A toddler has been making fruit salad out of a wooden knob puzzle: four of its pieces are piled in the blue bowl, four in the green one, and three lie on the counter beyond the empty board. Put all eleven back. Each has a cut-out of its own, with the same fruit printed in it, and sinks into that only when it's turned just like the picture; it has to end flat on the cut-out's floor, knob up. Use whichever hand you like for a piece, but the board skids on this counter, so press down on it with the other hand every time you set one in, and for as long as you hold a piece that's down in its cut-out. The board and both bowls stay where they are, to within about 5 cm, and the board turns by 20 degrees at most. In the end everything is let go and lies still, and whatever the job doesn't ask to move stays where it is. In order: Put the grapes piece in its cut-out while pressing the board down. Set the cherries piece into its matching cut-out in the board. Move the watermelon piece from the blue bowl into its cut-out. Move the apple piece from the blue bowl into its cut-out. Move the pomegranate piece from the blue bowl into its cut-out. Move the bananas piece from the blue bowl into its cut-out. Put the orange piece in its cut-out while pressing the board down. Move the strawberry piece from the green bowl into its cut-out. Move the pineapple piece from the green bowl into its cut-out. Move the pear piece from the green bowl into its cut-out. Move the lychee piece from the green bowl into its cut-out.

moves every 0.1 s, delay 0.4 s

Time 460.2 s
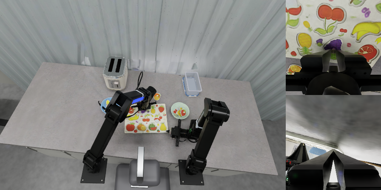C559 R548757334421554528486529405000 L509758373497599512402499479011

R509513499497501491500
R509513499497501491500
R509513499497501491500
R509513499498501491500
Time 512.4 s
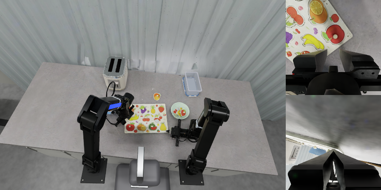C559 R548757334421554528486529405000 L481746347506600495440500420030

R509513498497501491500 L484496514
R509513498497501491500 L481497518499500500500
R509513498497501491500 L474496526500498501500
R509513498497501491500 L484497515
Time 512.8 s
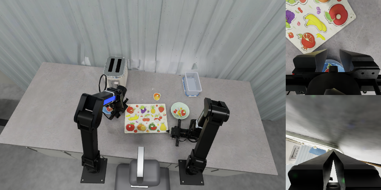C559 R548757334421554528486529405000 L471742356504600497442500418030

R509513498497501491500 L484499514500499500500
R509513498497501491500 L480500518500499500500
R510513498497501491500 L474500525501498500500
R509513498497501491500 L483499516
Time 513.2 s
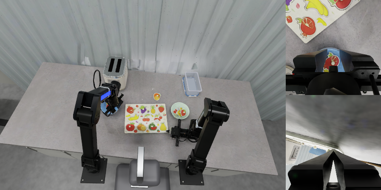C559 R548757334421554528486529405000 L463741363503600498444500417030

R509513498498501491500 L487500511
R509513498498501491500 L487501511500500500500
R509513499498501491500 L485502513
R509513498497501491500 L486501511
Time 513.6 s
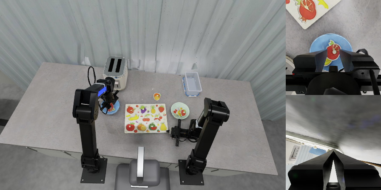C559 R548757334421554528486529405000 L454742371501600499446500416030

R509513498497501491500 L491501509500499499500
R509513498497501491500 L496500505
R509513498497501491500 L497500503
R509513498497501491500 L496501503
